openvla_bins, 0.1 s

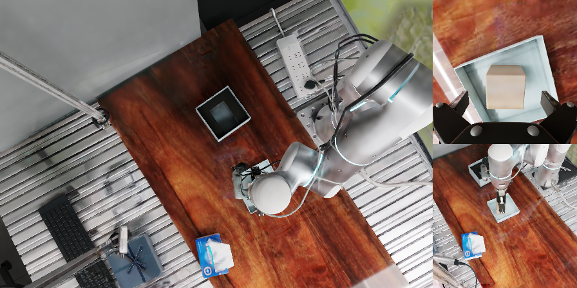R 143 166 1428, 0 9 100, -13 -99 9, 96. Camera 1503, 0 -9 -100

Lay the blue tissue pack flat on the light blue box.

127 129 127 128 128 128 255
